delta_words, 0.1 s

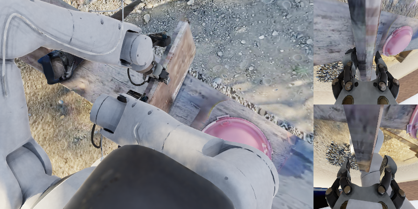R -85 839 56, 4 99 -13, 92 -9 -39, 90. L 14 851 257, 34 94 -6, 86 -34 -39, 48. Camera 1026, 0 98 19, 100 0 0

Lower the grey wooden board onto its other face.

R right 6 down 2 away 2 cw 1 tipright 1 close 1 L down 1 near 2 tipaway 0 close 1
